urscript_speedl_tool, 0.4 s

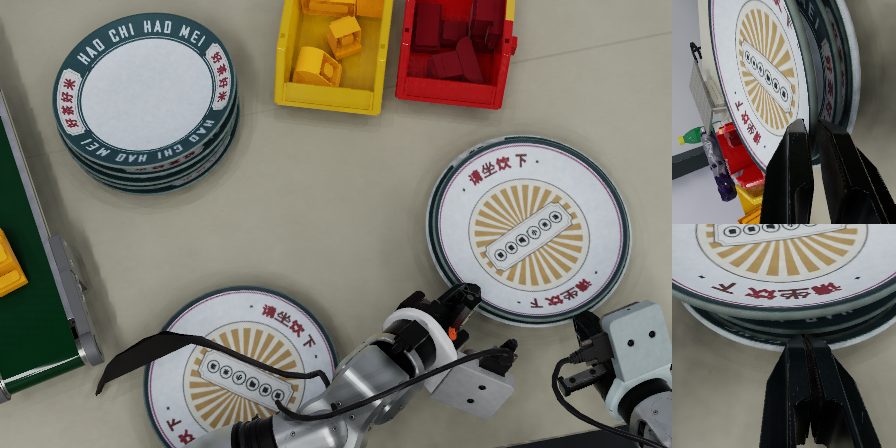R 234 864 234, -33 47 82, 93 0 37, 0. L 124 832 248, 58 56 59, -39 83 -40, 7. Camera 914, 0 93 36, 100 0 0

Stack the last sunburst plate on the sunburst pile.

speedl(in_tool([0.000, 0.000, 0.000, 0.00, 0.00, 0.00]), a=5) # right
rq_move(255) # right
speedl(in_tool([-0.002, 0.001, 0.001, -0.01, 0.01, 0.00]), a=5) # left
rq_move(255) # left
